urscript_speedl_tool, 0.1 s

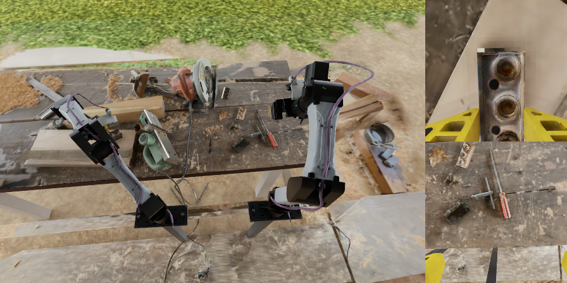R 268 632 481, -4 90 44, 100 1 7, 94. L -498 869 541, 28 95 11, 48 -4 -87, 32. Camera 935, -1 87 50, 100 1 0

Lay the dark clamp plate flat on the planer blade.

speedl(in_tool([0.000, 0.000, 0.000, 0.00, 0.00, 0.00]), a=5) # right
rq_move(0) # right
speedl(in_tool([0.000, 0.000, 0.000, 0.00, 0.00, 0.00]), a=5) # left
rq_move(255) # left
